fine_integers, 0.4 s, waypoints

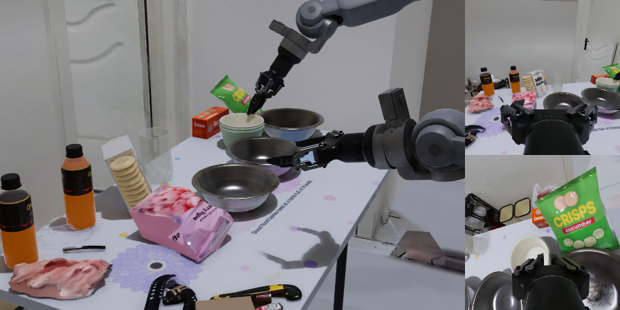R 693 -256 82, 46 31 -83, -8 -92 -38, 14. L 421 216 177, 95 -15 -27, -16 -99 -1, 102. Camera 58 1172 575, 40 -84 -37, -90 -43 0
69289,-25599,8204,-26921,2461,-6363,1414,42099,21584,17743,24227,-2100,18434,10180

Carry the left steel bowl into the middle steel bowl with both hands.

66398,-23465,12075,-26727,3260,-6512,1926,42463,21635,17385,24377,-1828,18097,9278
